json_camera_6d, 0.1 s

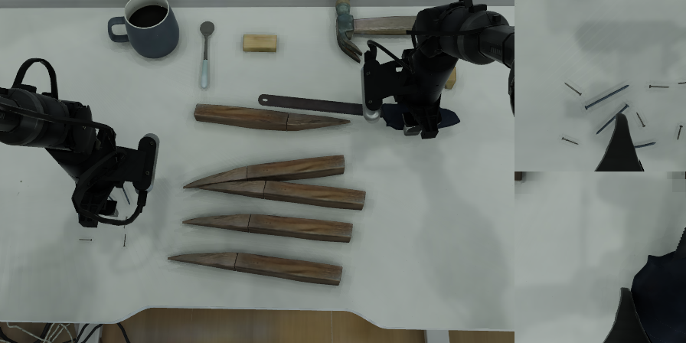R 241 -89 888, 3 40 92, -10 -91 40, 47. L -217 36 842, 6 42 91, -8 91 -42, 49. Camera 842, -3 -41 -91
{"right": {"position": [0.241, -0.089, 0.888], "rotation": [-0.994, 0.105, -0.013, -0.101, -0.910, 0.402], "gripper": 0.047}, "left": {"position": [-0.217, 0.036, 0.842], "rotation": [0.995, 0.044, -0.085, -0.076, 0.907, -0.415], "gripper": 0.049}}

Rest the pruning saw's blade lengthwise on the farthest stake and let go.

{"right": {"position": [0.228, -0.078, 0.914], "rotation": [-0.995, 0.100, 0.008, -0.088, -0.908, 0.409], "gripper": 0.003}, "left": {"position": [-0.269, 0.074, 0.831], "rotation": [0.998, 0.038, -0.053, -0.056, 0.910, -0.410], "gripper": 0.049}}
